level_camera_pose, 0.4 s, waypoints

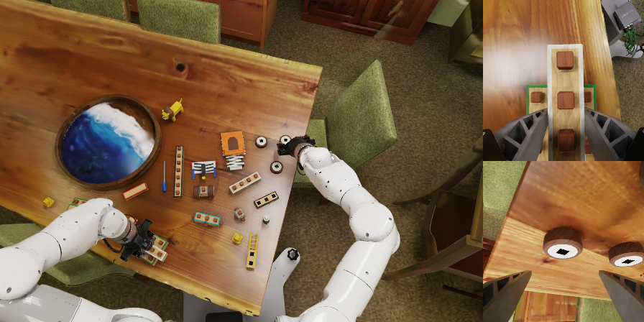R 180 1227 638, -23 71 67, -94 0 -33, 70. L -335 1206 210, 22 97 -12, -48 0 -88, 31. Camera 1285, -1 91 41, 100 1 0
R545807409477571567406500467070 L416802302522597488452500412031

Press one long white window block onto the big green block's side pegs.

R545807410477571567406500467069 L413802298523597488452501412018
